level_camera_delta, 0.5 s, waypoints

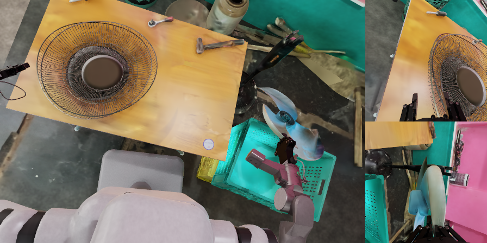R 509 806 98, 27 53 81, 17 -85 50, 3. L -437 920 346, 46 61 65, 82 -57 -5, 47. Camera 1039, 17 97 17, 99 -17 0

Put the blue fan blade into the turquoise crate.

R579557334477507507497 L500500500500500500499
